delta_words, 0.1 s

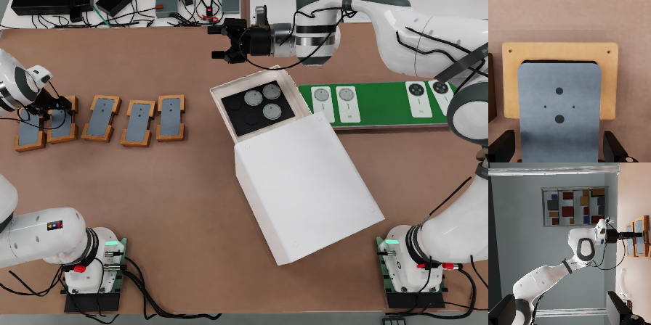R -110 647 599, -100 0 -2, 0 100 0, 89. L -755 1014 583, 0 100 0, 98 0 19, 85. Camera 1047, -2 94 35, 100 2 0

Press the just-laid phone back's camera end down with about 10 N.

R open 1 L up 10 away 1 tipaway 0 close 2
